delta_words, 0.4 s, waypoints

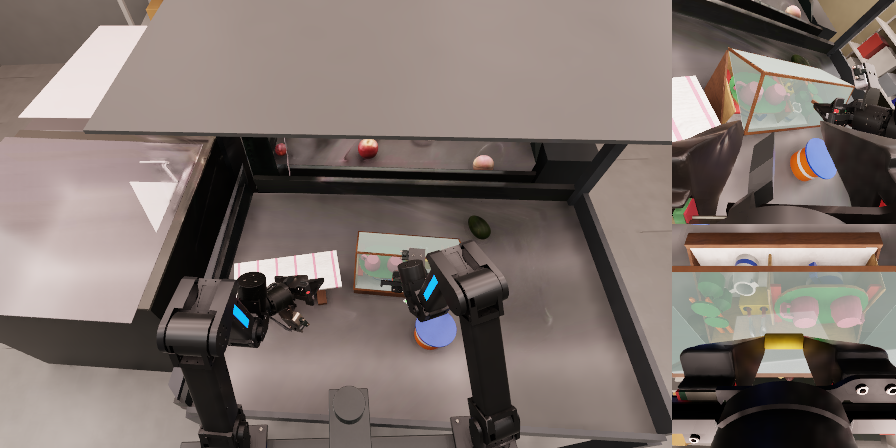R 191 1006 511, 7 72 69, -99 0 11, 38. L -79 885 445, 69 38 62, 69 -59 -41, 63. Camera 1219, -2 82 57, 100 2 0

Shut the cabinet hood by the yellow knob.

R left 3 down 48 near 6 tipaway 1 close 12 L right 0 open 1
